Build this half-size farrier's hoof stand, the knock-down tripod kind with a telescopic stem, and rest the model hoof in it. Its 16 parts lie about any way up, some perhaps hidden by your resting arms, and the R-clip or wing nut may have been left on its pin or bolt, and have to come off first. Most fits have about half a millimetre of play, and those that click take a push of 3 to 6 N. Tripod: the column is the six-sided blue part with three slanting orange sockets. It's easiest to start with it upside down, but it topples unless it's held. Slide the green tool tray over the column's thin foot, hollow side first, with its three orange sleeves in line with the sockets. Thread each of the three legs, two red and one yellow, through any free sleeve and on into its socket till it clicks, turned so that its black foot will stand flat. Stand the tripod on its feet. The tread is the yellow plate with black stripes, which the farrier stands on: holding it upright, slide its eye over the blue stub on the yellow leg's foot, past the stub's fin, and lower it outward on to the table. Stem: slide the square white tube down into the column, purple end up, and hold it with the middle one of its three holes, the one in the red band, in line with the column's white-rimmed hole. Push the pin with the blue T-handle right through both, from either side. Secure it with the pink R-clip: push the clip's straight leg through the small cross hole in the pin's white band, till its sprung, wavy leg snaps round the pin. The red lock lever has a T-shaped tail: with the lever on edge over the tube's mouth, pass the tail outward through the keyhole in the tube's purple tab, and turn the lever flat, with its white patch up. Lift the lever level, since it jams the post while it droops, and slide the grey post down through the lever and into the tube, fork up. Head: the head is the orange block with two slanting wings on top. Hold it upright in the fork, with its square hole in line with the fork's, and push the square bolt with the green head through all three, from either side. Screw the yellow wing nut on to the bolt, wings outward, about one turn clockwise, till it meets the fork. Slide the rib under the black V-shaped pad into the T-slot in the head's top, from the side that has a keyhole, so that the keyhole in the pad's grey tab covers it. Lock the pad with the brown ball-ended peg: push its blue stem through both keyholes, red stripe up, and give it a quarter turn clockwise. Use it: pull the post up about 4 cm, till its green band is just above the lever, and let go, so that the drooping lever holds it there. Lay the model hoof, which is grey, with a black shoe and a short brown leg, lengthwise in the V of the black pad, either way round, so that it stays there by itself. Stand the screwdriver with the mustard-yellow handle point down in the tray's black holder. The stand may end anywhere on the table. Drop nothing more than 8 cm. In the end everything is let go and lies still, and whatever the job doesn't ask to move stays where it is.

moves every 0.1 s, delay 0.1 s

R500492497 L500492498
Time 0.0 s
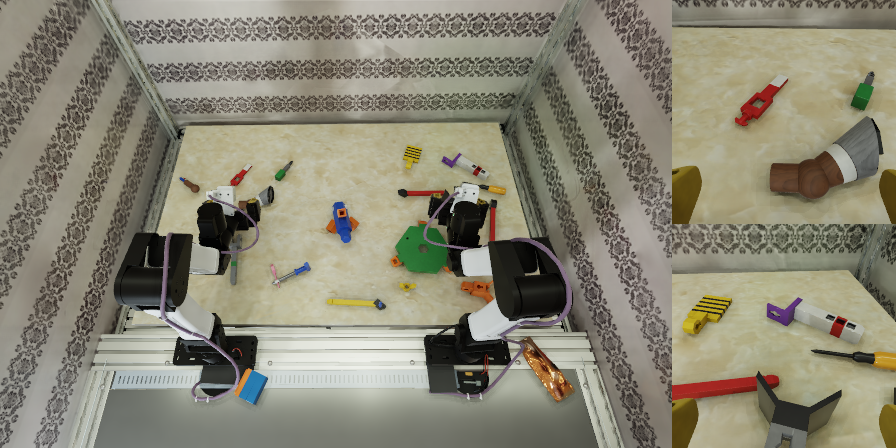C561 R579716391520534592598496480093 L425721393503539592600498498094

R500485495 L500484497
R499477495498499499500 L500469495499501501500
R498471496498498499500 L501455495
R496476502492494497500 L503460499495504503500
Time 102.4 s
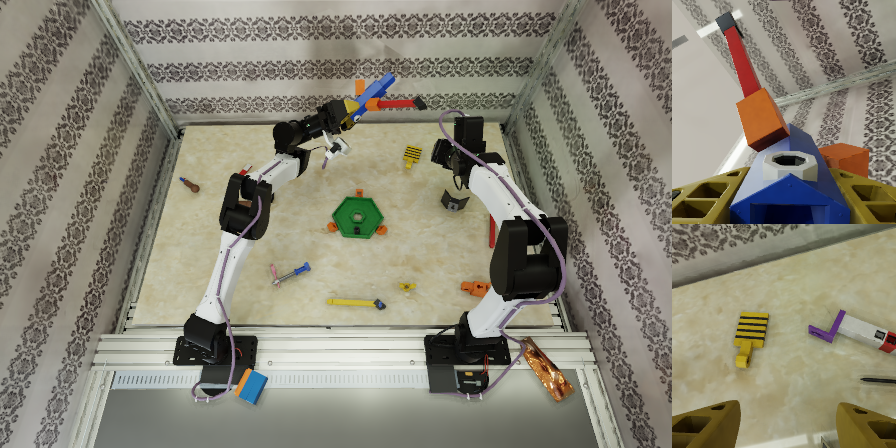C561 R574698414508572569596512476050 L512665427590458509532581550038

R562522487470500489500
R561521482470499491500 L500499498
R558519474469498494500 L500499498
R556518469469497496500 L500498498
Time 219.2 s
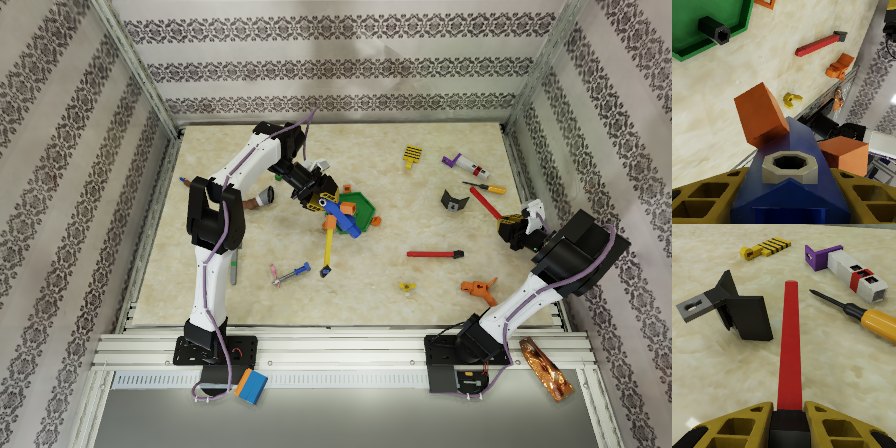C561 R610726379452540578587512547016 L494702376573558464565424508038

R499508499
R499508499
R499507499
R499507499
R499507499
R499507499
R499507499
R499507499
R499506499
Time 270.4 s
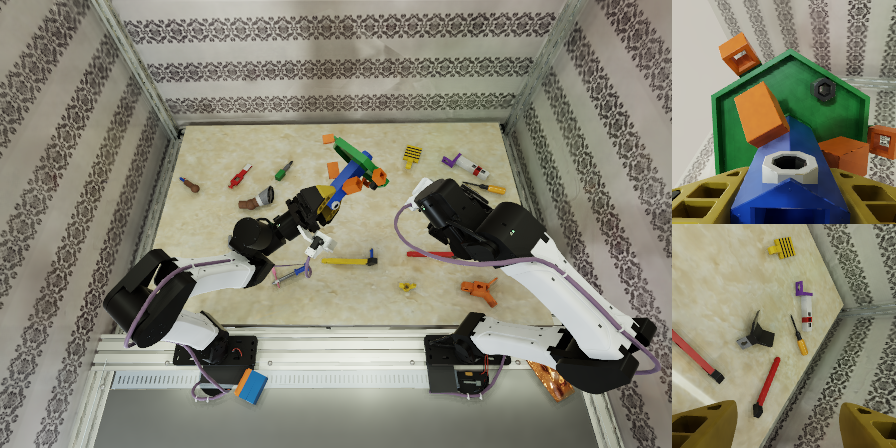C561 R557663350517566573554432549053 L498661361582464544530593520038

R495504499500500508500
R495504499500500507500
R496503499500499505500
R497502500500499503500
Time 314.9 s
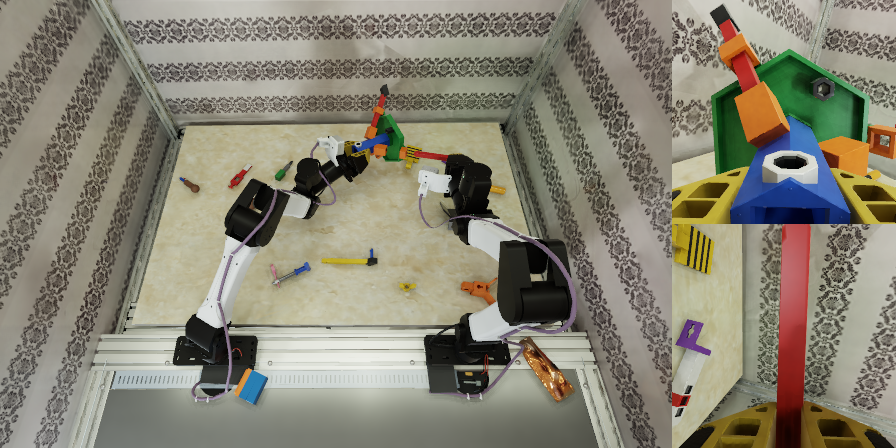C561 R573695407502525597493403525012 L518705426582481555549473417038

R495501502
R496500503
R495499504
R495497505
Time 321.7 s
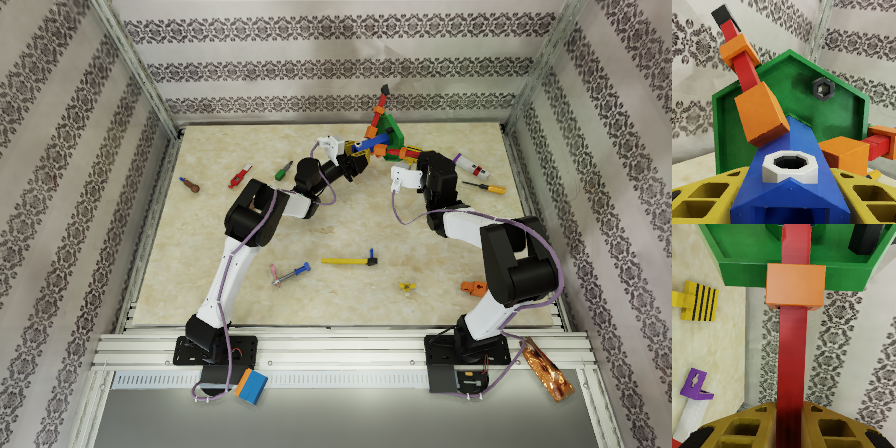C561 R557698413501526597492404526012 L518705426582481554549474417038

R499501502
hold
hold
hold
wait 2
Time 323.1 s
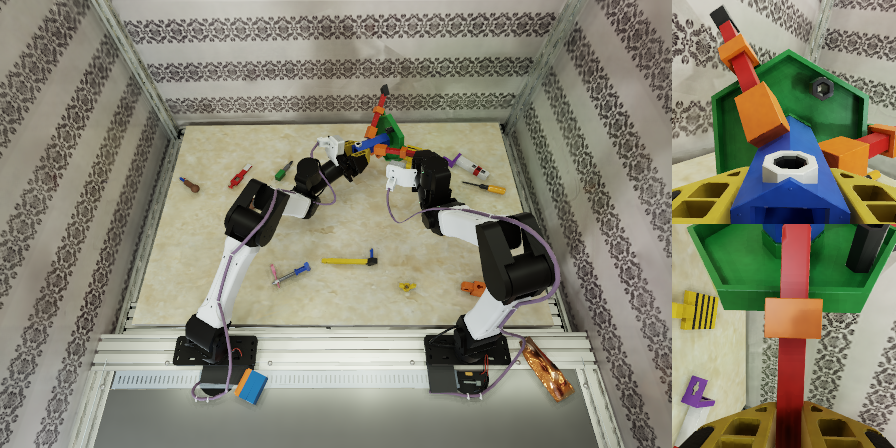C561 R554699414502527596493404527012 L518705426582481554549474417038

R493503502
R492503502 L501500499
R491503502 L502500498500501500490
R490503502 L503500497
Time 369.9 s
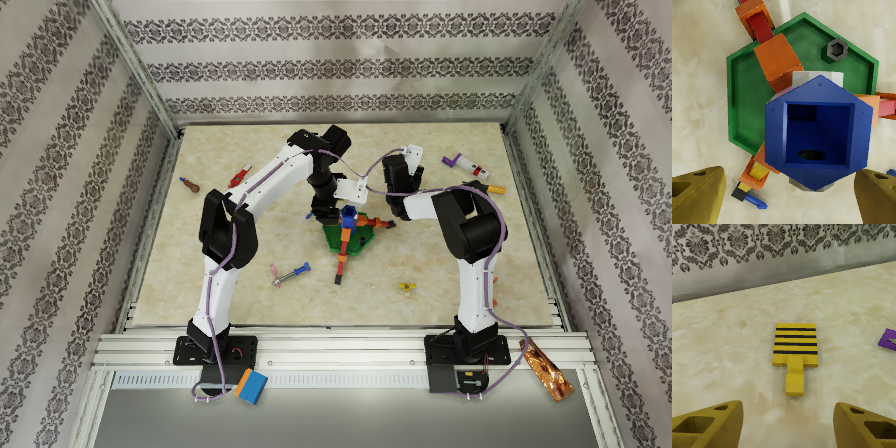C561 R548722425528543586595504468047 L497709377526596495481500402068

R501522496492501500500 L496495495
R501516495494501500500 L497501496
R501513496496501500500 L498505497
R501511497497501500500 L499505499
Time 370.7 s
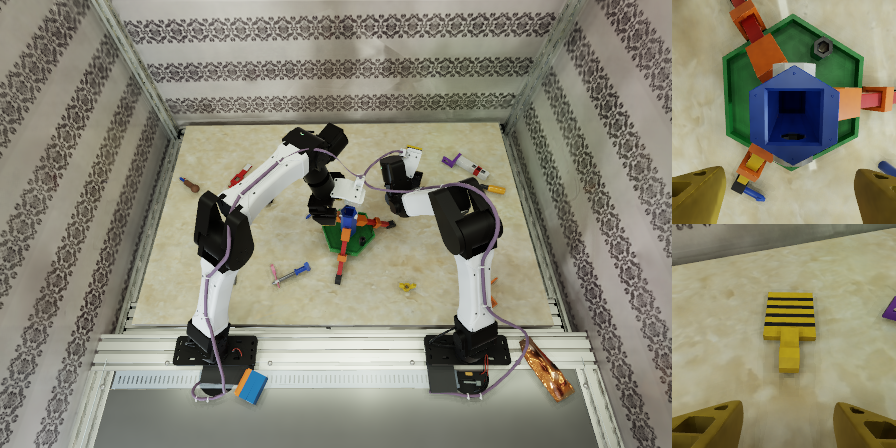C561 R549729424529550582594501466047 L496707376527596495479500402068

L500502501
L501502501
L501502500
L501502500
L500502501
L500502501
L500502501
R502503507 L501502501
R504507514 L500502501
R507512523 L500502501
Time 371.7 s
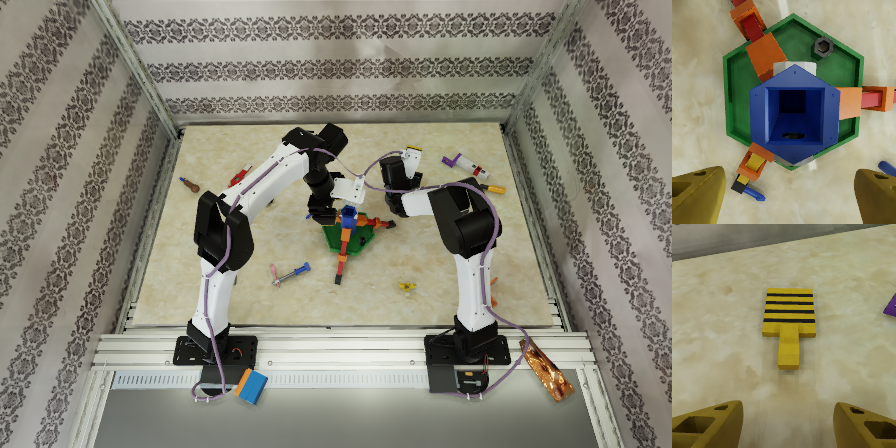C561 R548730425529550581594501466047 L496707376527596495479500402068

R510515525500499499500 L501502500
R507511520 L501502500
R504507516501497499500 L501502500
R500503516502497499500 L501502500
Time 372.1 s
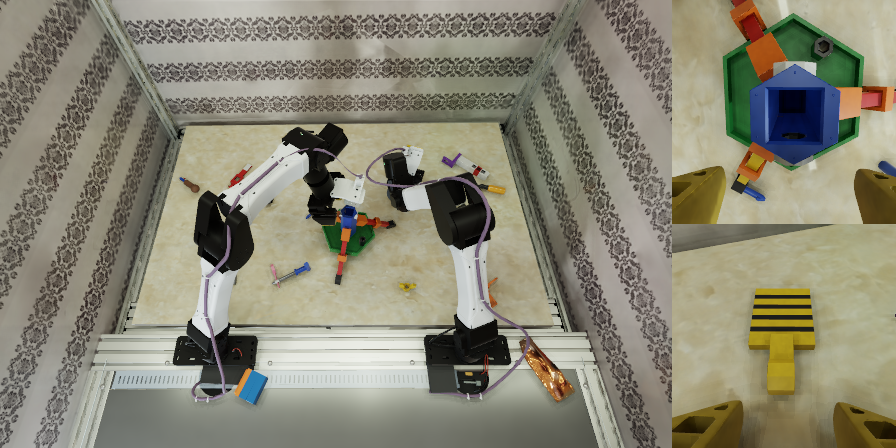C561 R552735431531552580593500464047 L496707376527596495479500402068

R500502517503497499500
R502502517503497499500
R503502515502498499500
R503500513503498499500
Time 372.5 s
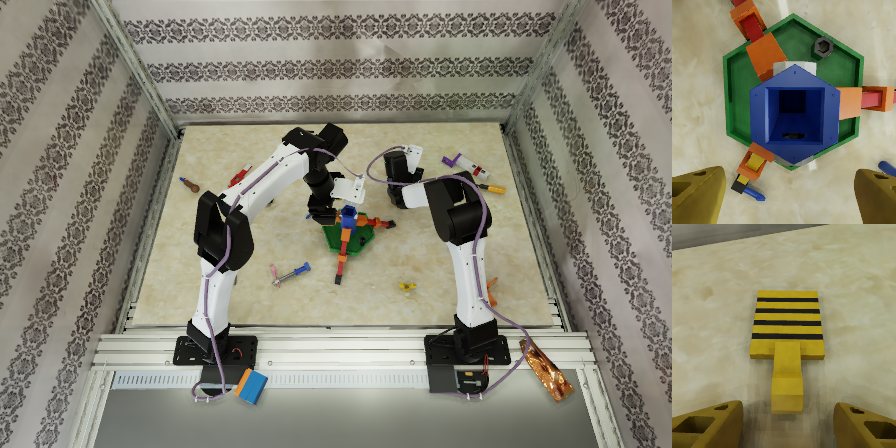C561 R552737434530552580594500465047 L496707376527596495479500402068

R501499513503498499500
R501501511502497499500
R502501512502498500500
R502500511502498500500
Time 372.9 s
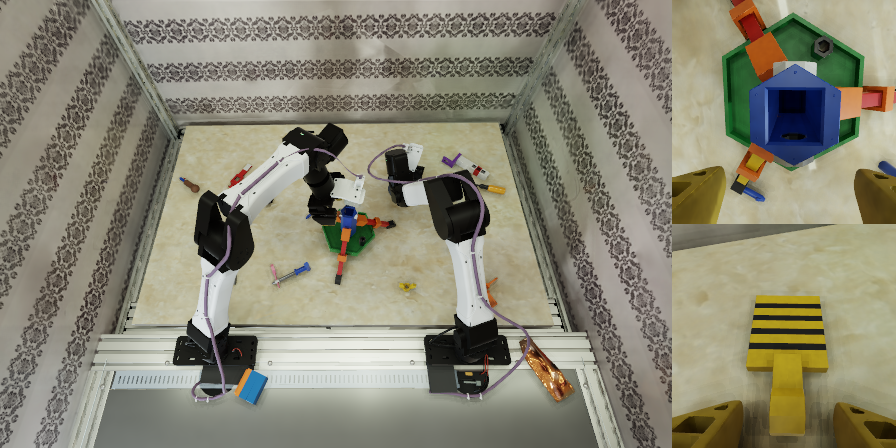C561 R553738437530552580594500465047 L496707376527596494479500402068

R501499509502498499500
R500499507502498499500
R499499505502498499500
R499499504502498499500
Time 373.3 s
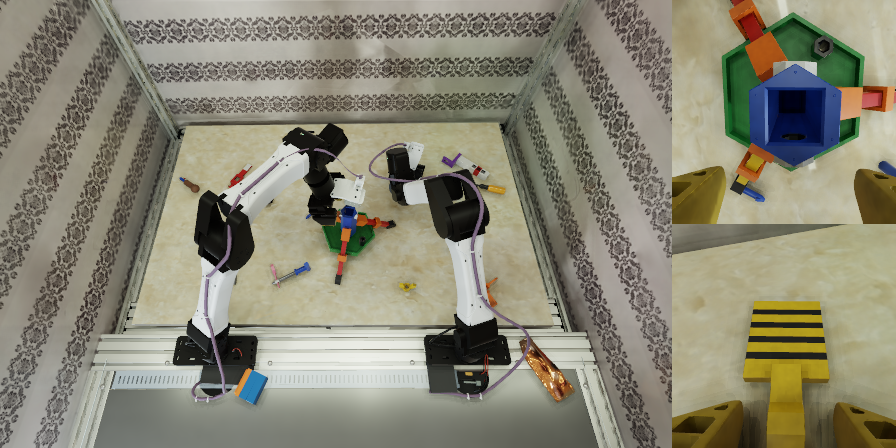C561 R554739438530551580594501465047 L496707376527596494479500402068

R499498505502498499500
R499498505502498499500
R499498504
R500498503
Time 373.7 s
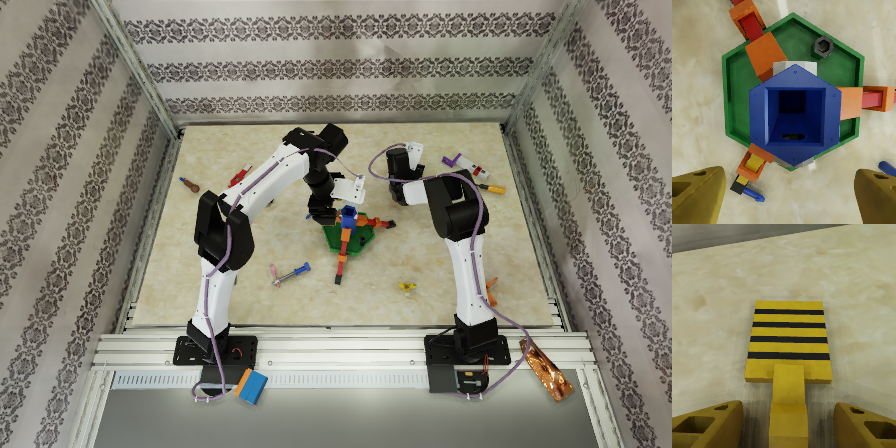C561 R553739439530551581594500466047 L496707376527596494479500402068

R500498502
hold
hold
hold
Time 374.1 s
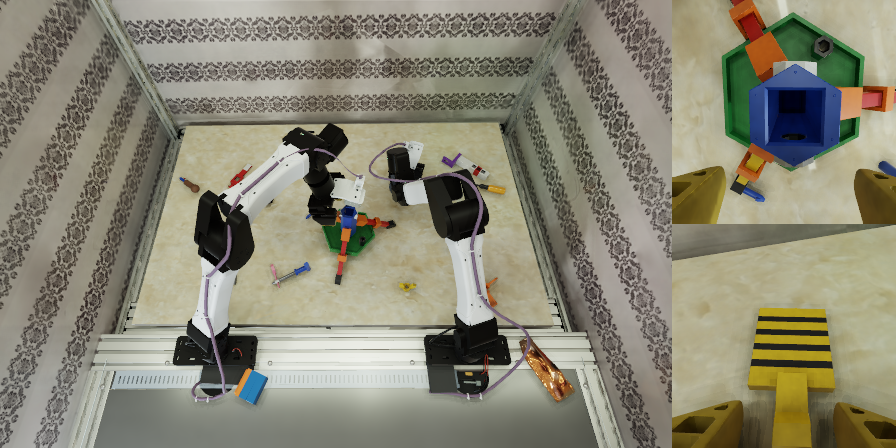C561 R553738439529549582594501466047 L496707376527596494479500402068

hold
hold
R500501499499500500460
R500501499499500500460
R500501499499500500474
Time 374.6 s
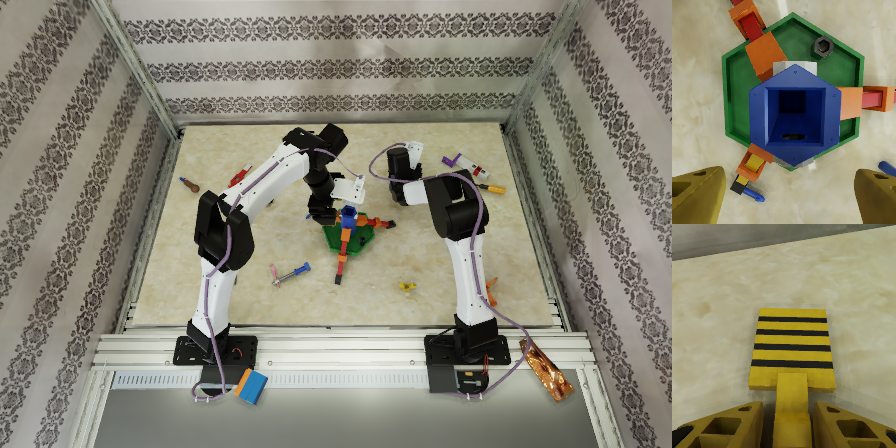C561 R553738439529549582594501466021 L496707376527596494479500402068

R501501499500500500485
R501501499500500500485
R501501499499500500485
R501493499
R501486499
R501479499
R501472499
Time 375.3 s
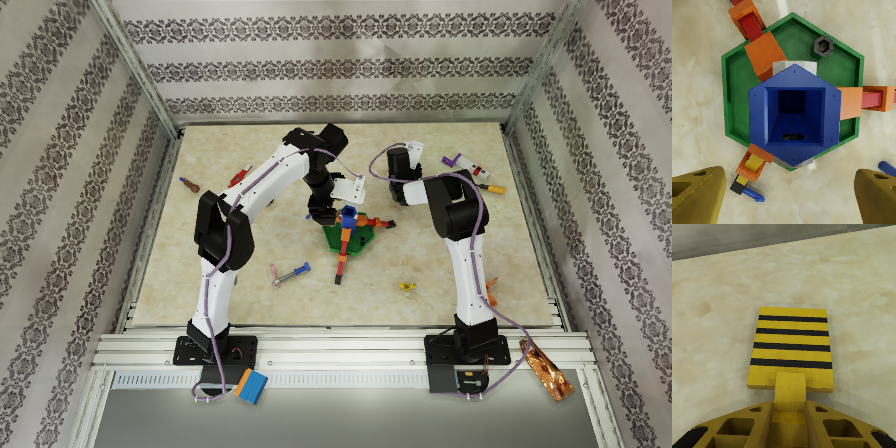C561 R553738439529550582594501466017 L496707376527596494479500402068

R501472499
R501473499
R500474500
R500474501
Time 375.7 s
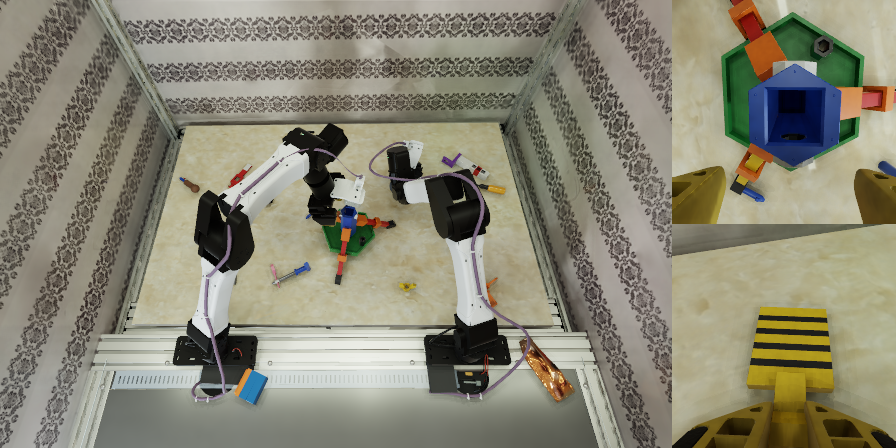C561 R554738439529551581594499467017 L496707376527596494479500402068

R500474501
R500474501
R500475502503500501490
R499480503504500501490
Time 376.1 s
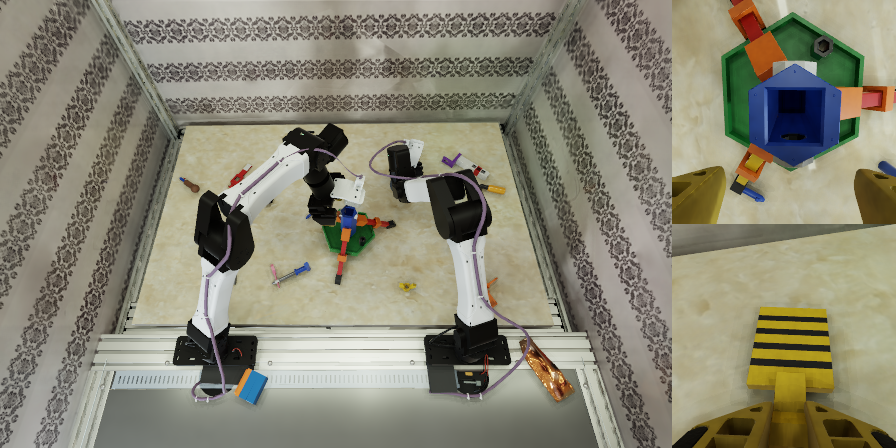C561 R554735438529552580594499467017 L496707376527596494479500402068

R499488503
R500497501
hold
hold
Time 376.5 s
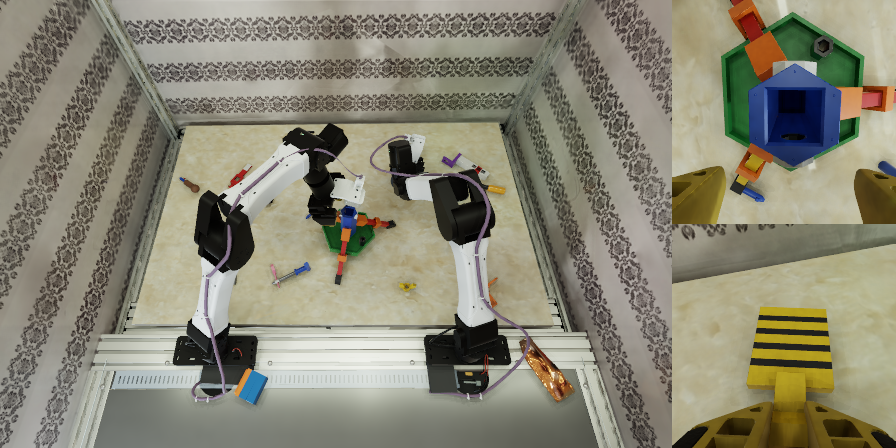C561 R553731439529550582594500467017 L496707376527596494479500402068

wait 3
R498500499501497499490 L497497503499501498500
R495498498503494498490 L495494505498503495500
R489492492507486494490 L490485511498508487500
R484486487511479491490 L485475517498512481500
R477476483517471488490 L480462522501516472500
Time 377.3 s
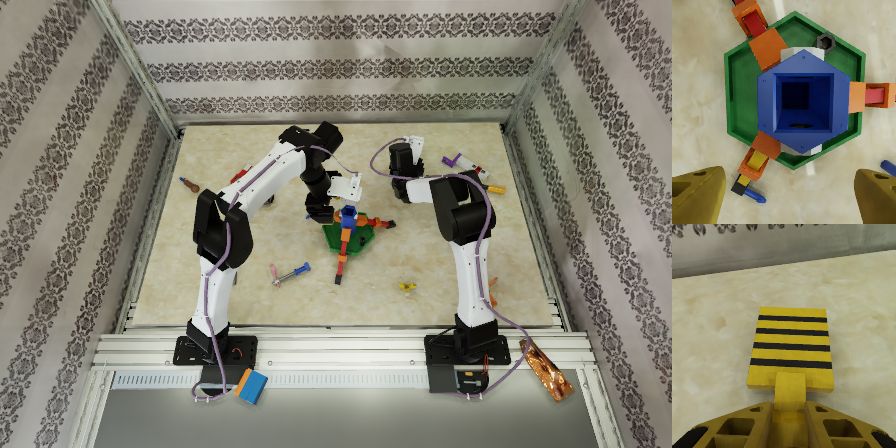C561 R553732437525549584596497473017 L493707378532594492478499402068

R470464486522465487490 L478452523503520466500
R466456487526461487490 L485454525508521462517
R464452487527459486490 L494458527513521461517
R464451484528458486490 L509471532518521461509
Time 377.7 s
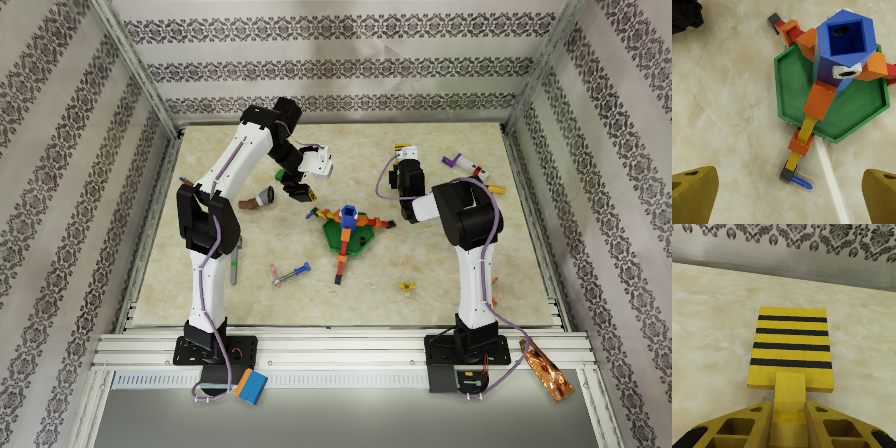C561 R547728430502536593599486503017 L485697391557582492469512406080

R462452481528458485490 L520478539523519461500
R461453477528457485490 L524483546528518461500
R460456474528456485490 L523483550533516461500
R460458471527456484490 L517480546533515464500
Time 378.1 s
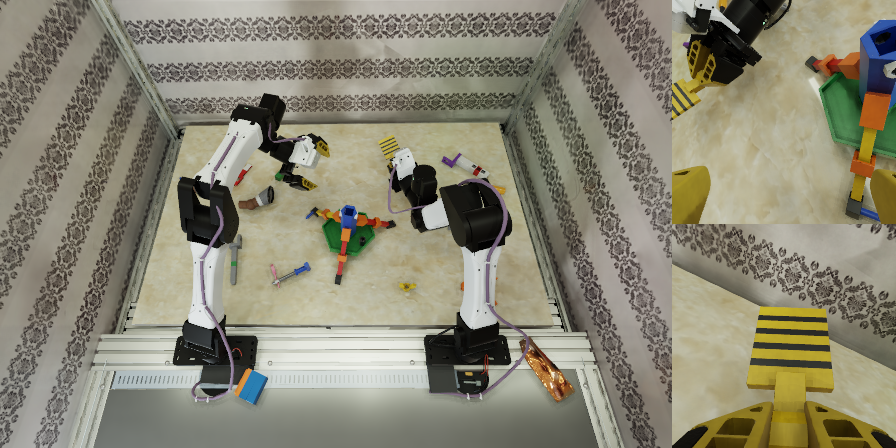C561 R539718426469519593589470535017 L488697402579560492464536414084

R460462468527455484490 L512477539532513467500
R460465465525455483490 L508475528527511474500
R460467463525455483490 L506475518522508481500
R463469466523458485490 L504476510516506487500
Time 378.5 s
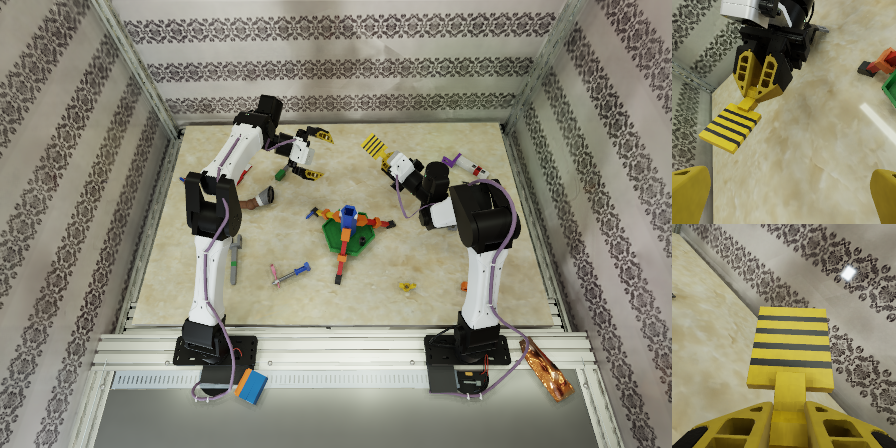C561 R530709420436507577563448557017 L491697412592539494469561427084

R466473469520461486490 L502478506511504491500
R474484473514469488490 L501483504508503493500
R481494477508476491490 L500485503507503494500
R489502483503484494490 L499486503506502495500
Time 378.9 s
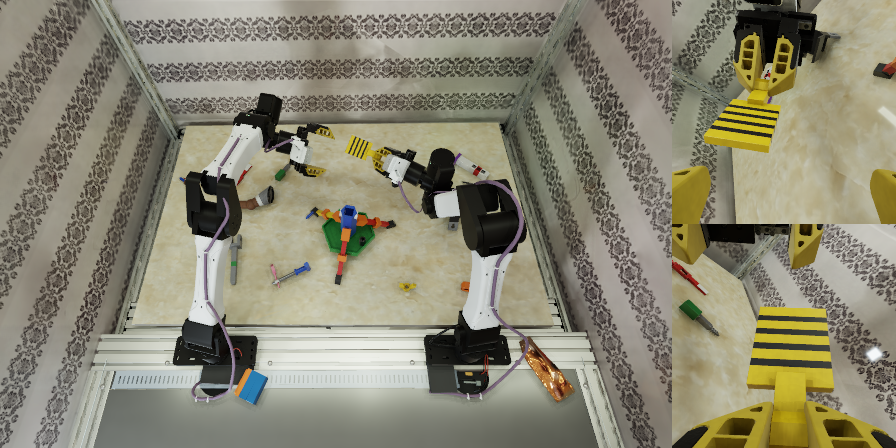C561 R522699414415501553536428559017 L492695414594534494471568432084

R493506488499490496490 L499488503505502496500
R496506492498494498490 L499492502503501498500
R497504494497496499490 L499496501
R498503495497496500490
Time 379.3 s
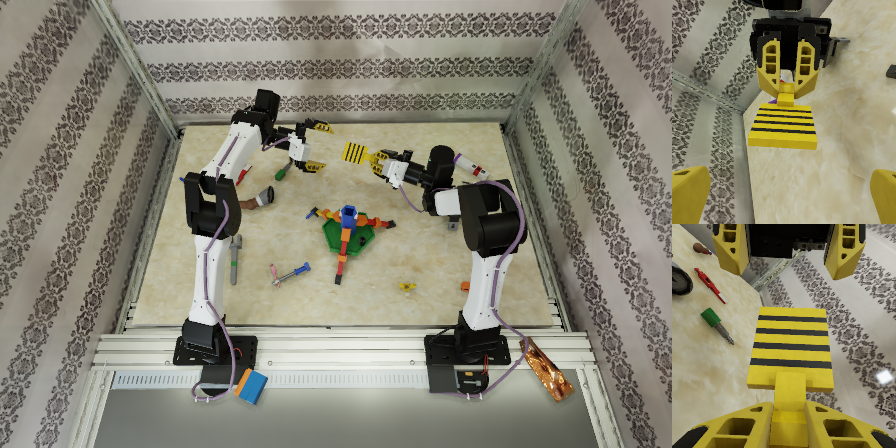C561 R520699411411503546528425560017 L492691415595530495473573437084

R498503496497497500490 L500503499
R498502497497497500490 L500503499
R499501498
hold
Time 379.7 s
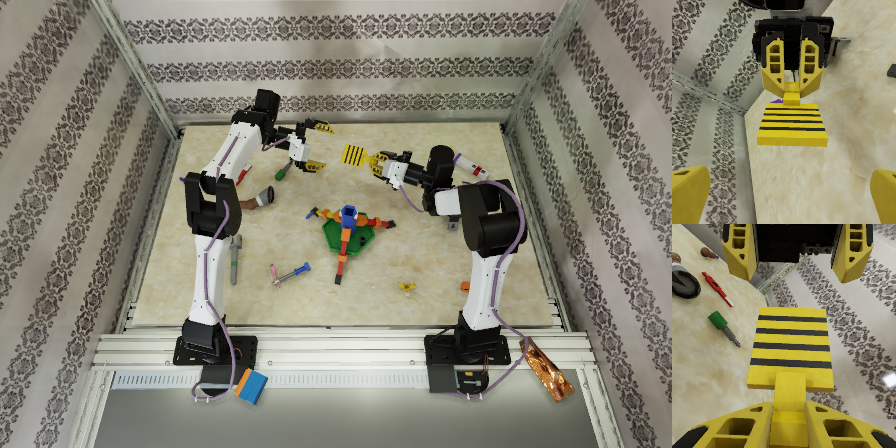C561 R520700410410504543526426562017 L492691415595530494473573438084

hold
hold
hold
hold
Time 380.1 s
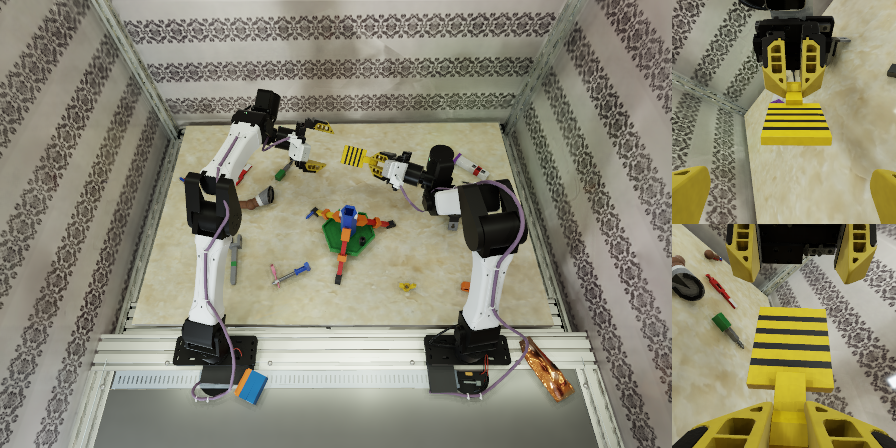C561 R520700410410505542525426563017 L492691415595530494473573438084

hold
hold
hold
hold
L504502500
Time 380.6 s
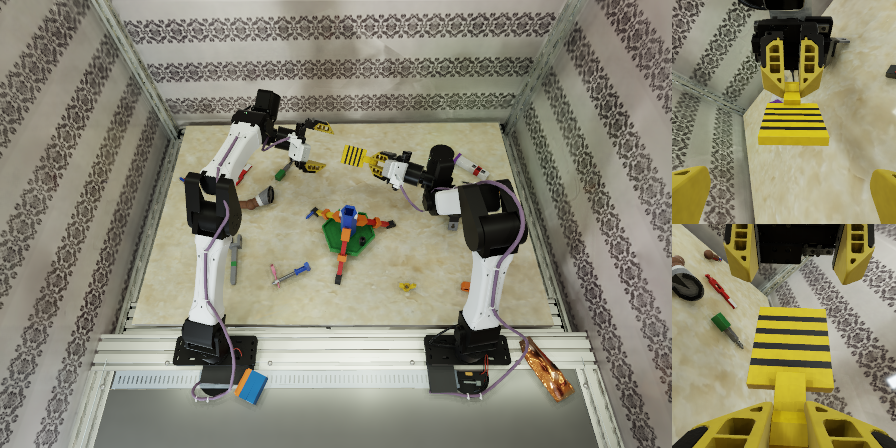C561 R520700410410505542525426563017 L492691415595530494473573437084

L508504500
L511505500
L512507501
L513508500
L515507500500499501500
L513507500
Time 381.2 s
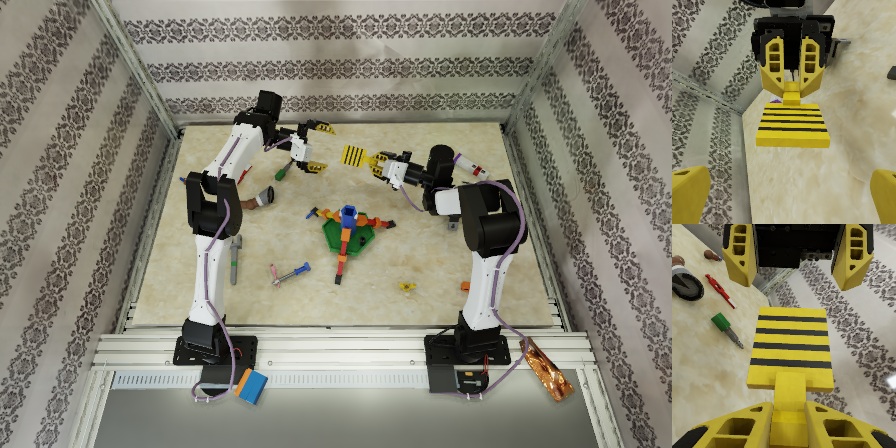C561 R520700410410505542525426563016 L494693415595530494474572436084

L512505501
L511502501
L509501501
L508500500
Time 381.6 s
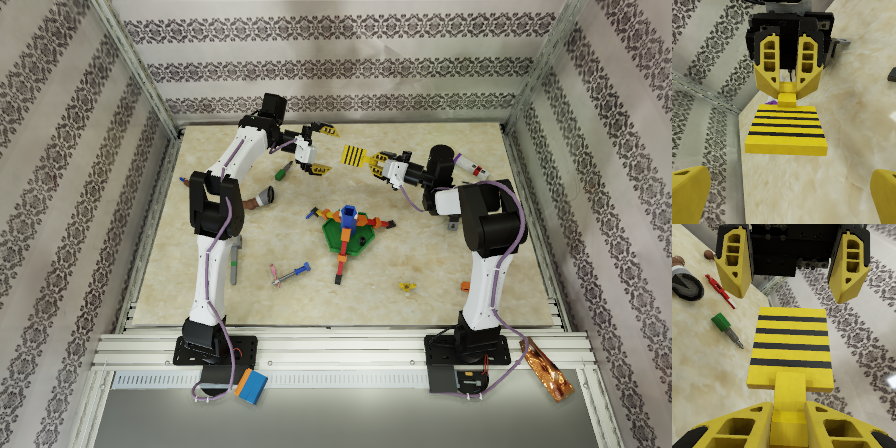C561 R520700410410505542526426563016 L496695415595530494474571435084

L506499500
L505499500
L505498500
L505498500
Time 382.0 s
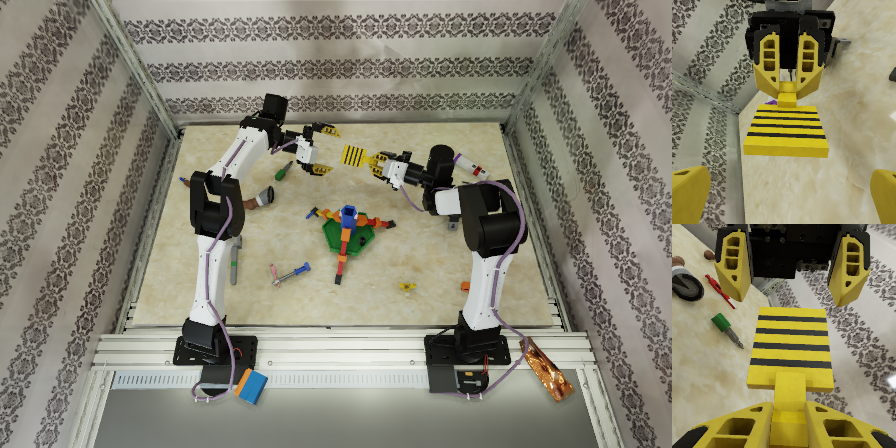C561 R520700410410505542526427563016 L497695415595530494474571435084

L504497499
L503495499
L501492500
L500489500
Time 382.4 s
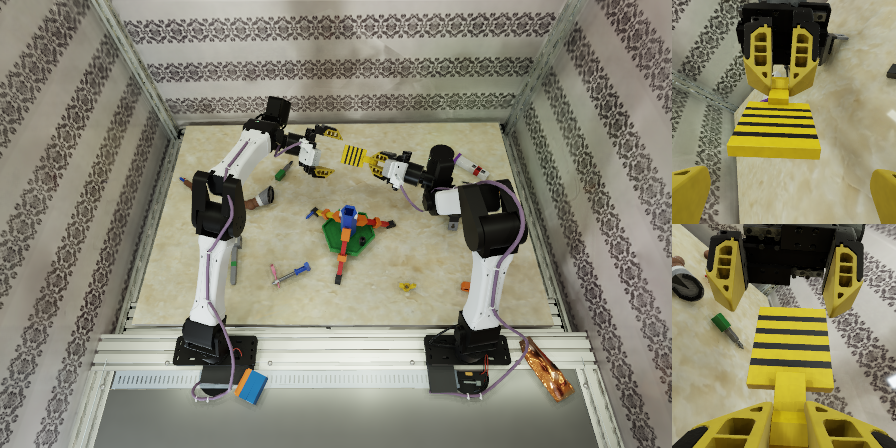C561 R520700410410505542526427563016 L498698415595531494473570434084

L499488500
L499489499
L499493500
L499498500
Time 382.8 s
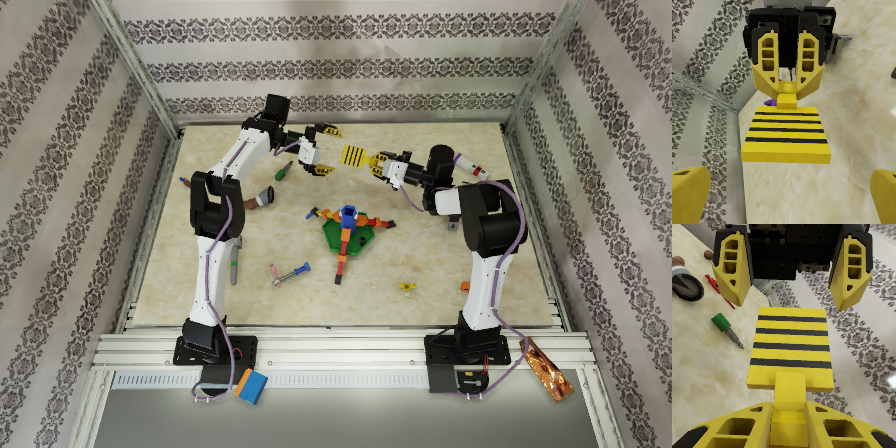C561 R520700410410505542526427563016 L498695415595531495473572436084

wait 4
L502502500
L503502500
L508504500
L513505500
L519508499
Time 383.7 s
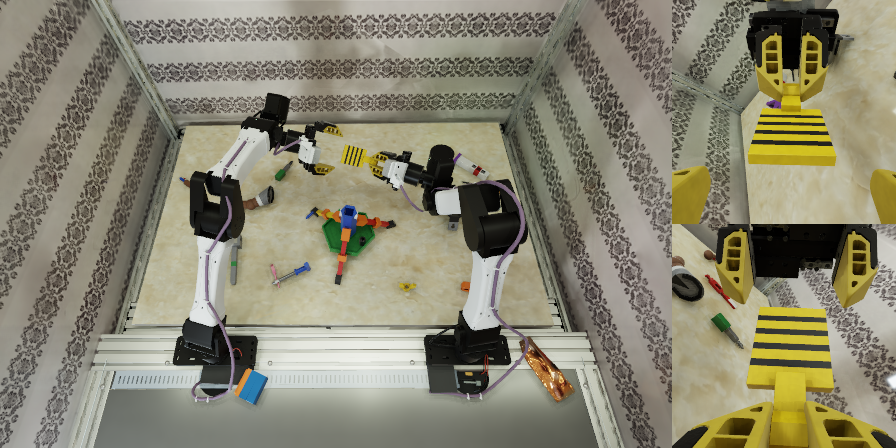C561 R520700410410505542526427563016 L498694415595531496474572436084

L522511498
L517512499
L514512501
L512511503
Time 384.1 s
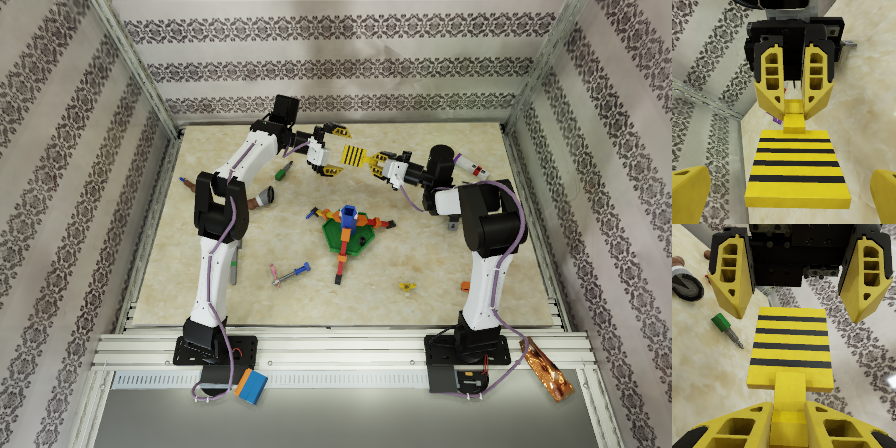C561 R520700410410505542526427563016 L504694414595530494473573437084

L511513502
L511515501
L511516501
L511516501
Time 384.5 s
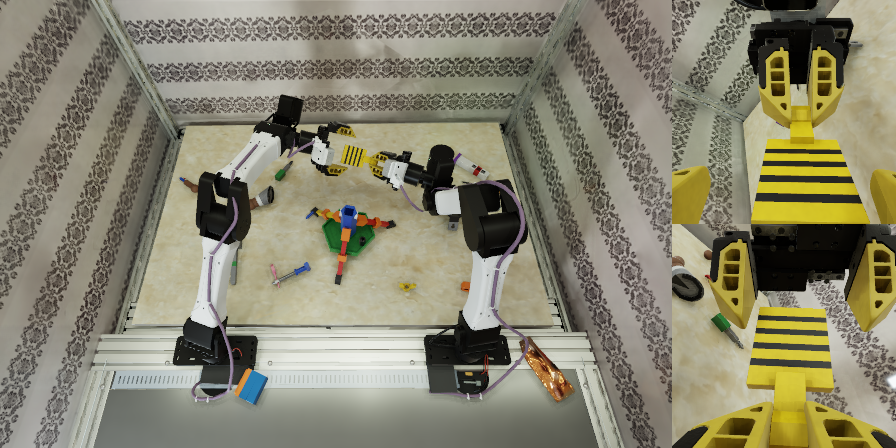C561 R520700410410505542526427563016 L507694414595530495474574438084

L511517501
L508518501498499501500
L507519502497499502500
L505518502497499502500
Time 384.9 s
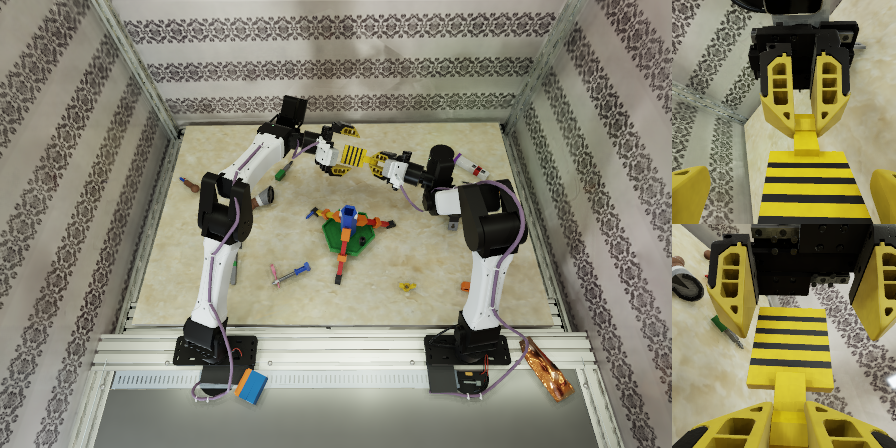C561 R520700410410505542526427563016 L509694414595529495474574438084

L505517502498499502500
L505517502498499502500
L504516502
L503517502497499501500
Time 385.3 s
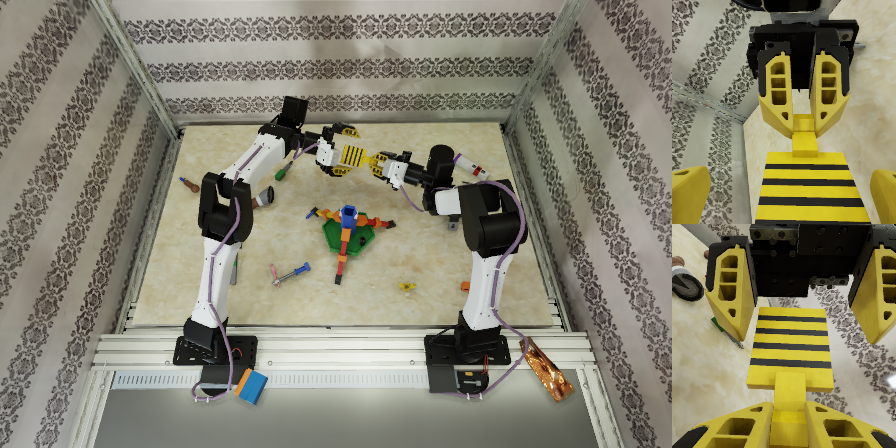C561 R520700410410505542526427563016 L510694414595530495474574438084

L503516502497499501500
L503517502497499501500
L503516501497499502500
L502515501
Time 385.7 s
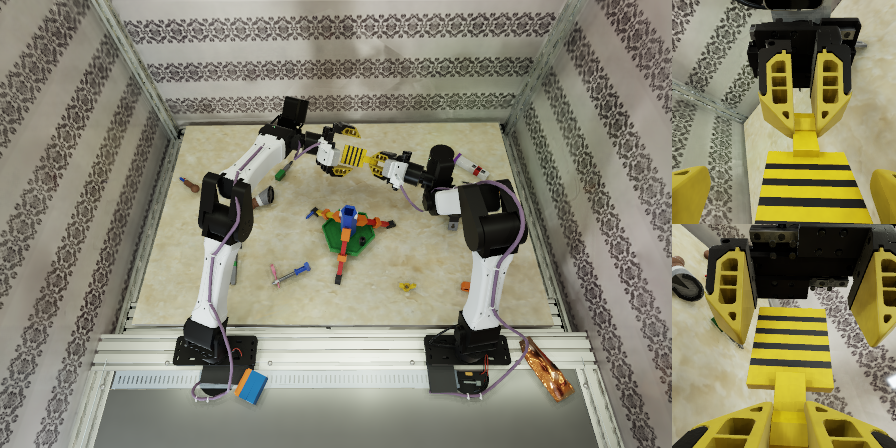C561 R520700410410505542526427563016 L510695414595530496474574437084

L501514501
L500512502
L499509501
L499504500
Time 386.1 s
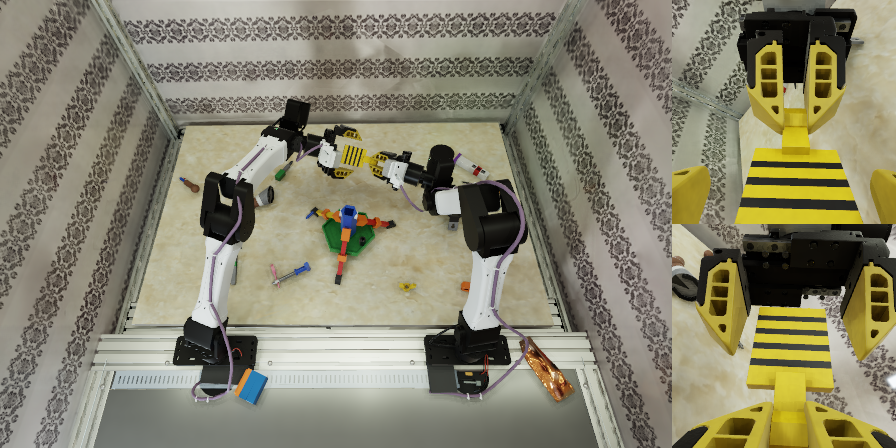C561 R520700410410505542526427563016 L511698414595531496474572436084

hold
hold
L500498500
L500498500
hold
L500498500
hold
L500498500
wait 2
L500498500501500499460
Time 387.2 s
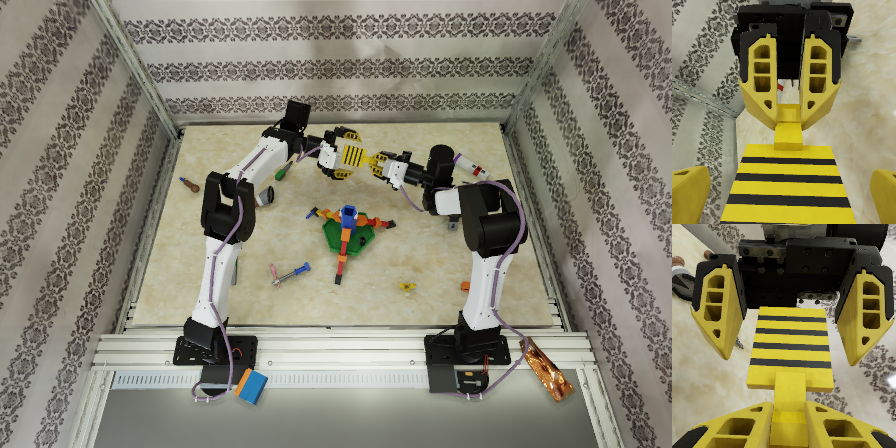C561 R520700410410505542526427563016 L511699414595531496473572435084

L500498500501500499460
L500498500501500499460
L500498500501500500460
L500498500500500500460
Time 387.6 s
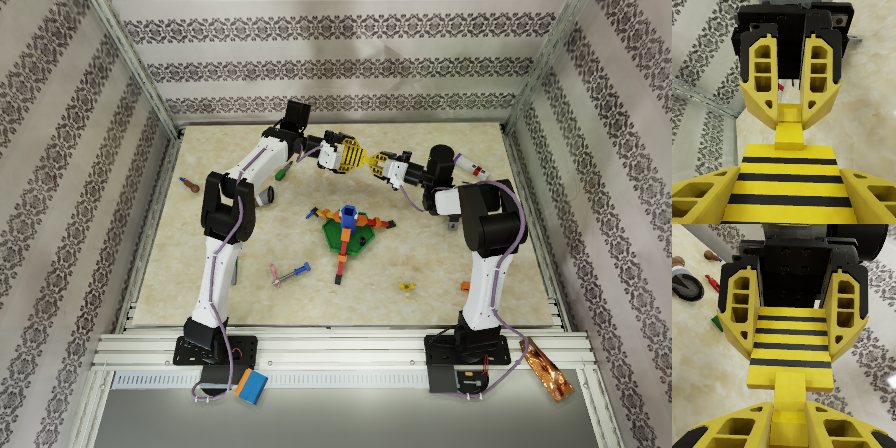C561 R520700410410505542526427563016 L511699414595531496474572435050

L500498500500500500460
L499498500
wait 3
R500500500501500500532
R500500500501500500531
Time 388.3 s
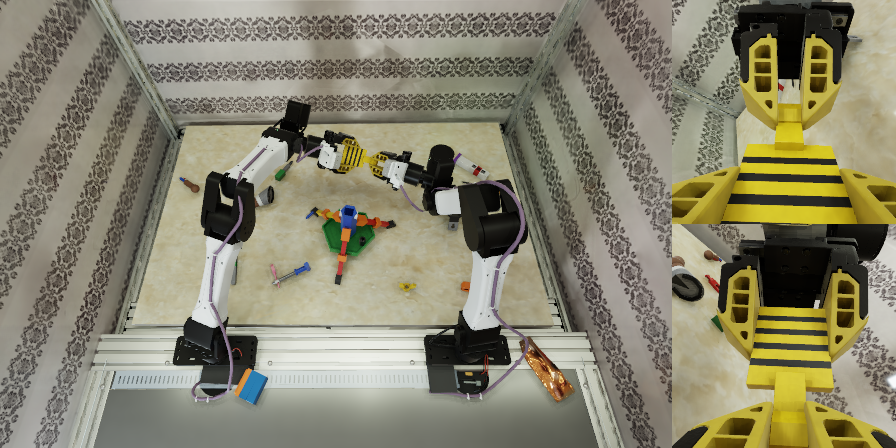C561 R520700410410505542526427563019 L511699414595531496474572435050

R500500500500500500524
hold
R500502500
R500502500
R505502498
R509502496
R520502491
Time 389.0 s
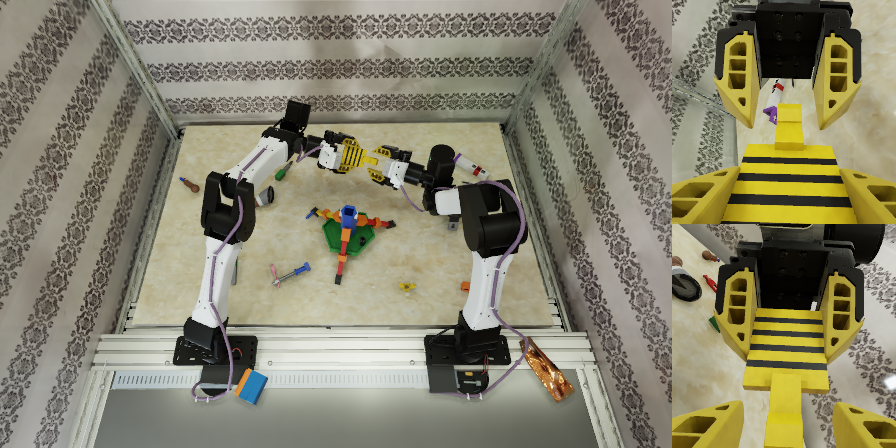C561 R520699410410504543526426562046 L511699414595531496474572435050

R528502484
R525506480
R518508480498497499500
R506509484498496499500 L498499500501499502490
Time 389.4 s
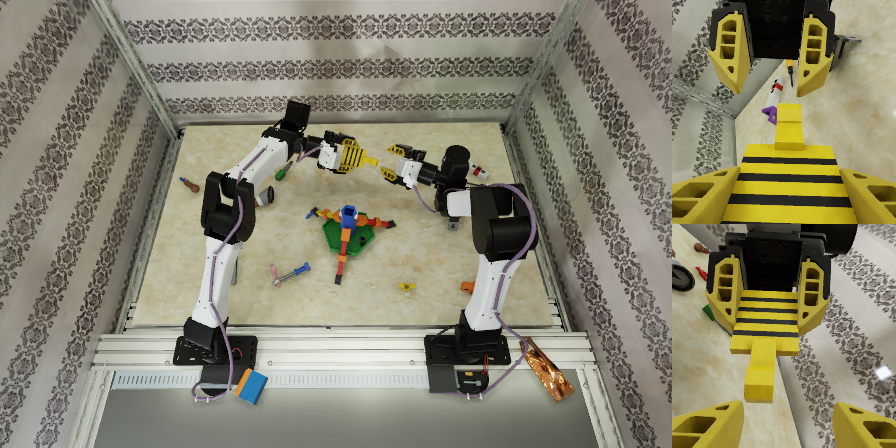C561 R530697409412503547529426560046 L511699414595531496473571435050

R500509486499496499500 L496500500501498504490
R497509488499496499500 L489502498500495511490
R497510489498496499500 L482502497500492517490
R497510489499496499500 L471501491500491524490
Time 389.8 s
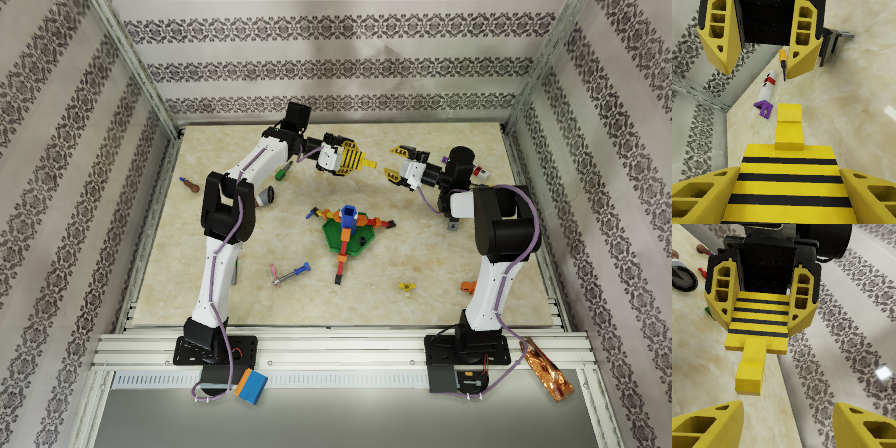C561 R531697408411503546528426561046 L509702413593537496471567432050

R497510490499497499500 L463495486502491529490
R498508491499497499500 L453490478502493533490
R498505495 L445490472501494535490
R499502498 L440496466499497538490
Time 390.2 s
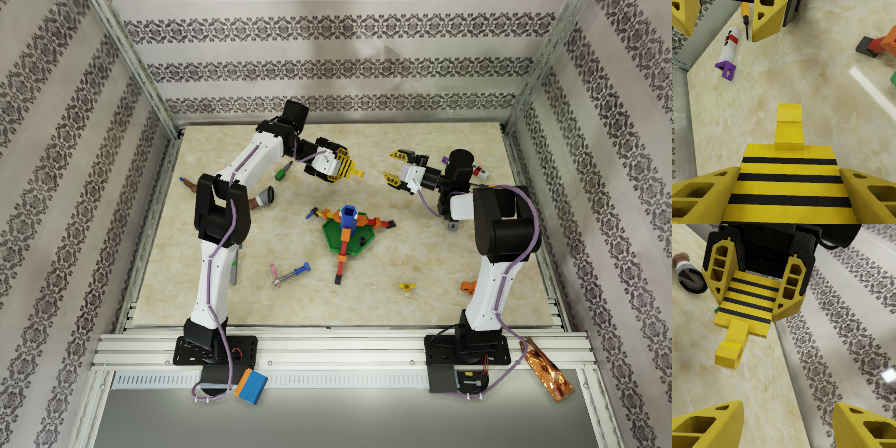C561 R530699406410504544526426562046 L500704409580560502459556428050

L436504461497499540490
L439519459495500543490
L442530459495500544490
L447543460495500545490
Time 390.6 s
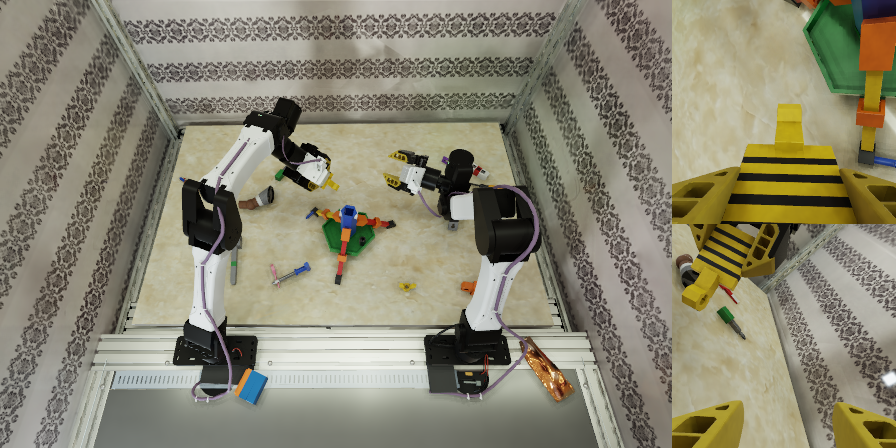C561 R530699405410504543526426562046 L485705400553585503445537425050

L452550462496500546490
L461549470499501540490
L466545479502501533490
L473529491504499522490
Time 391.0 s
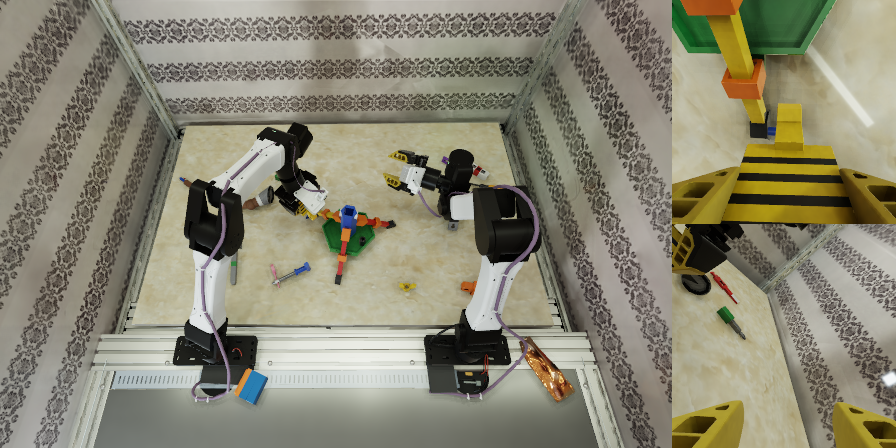C561 R530699405410504543526426562046 L473722388515599495434506425050

L482515502507499514490
L490503508507499507490
L492502505506499506490
L493502504504499505490
